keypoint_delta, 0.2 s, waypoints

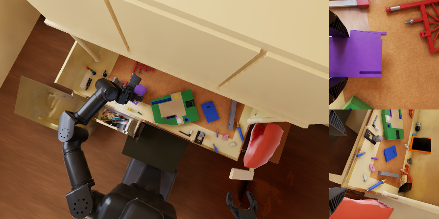R 393 904 -324, -1 56 83, 100 1 0, 91. L -182 1079 225, 16 97 19, 84 -3 -54, 72. Camera 1126, 0 99 12, 100 0 0

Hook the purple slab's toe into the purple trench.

R499503504535501496451496504 L499496494482496517552500475
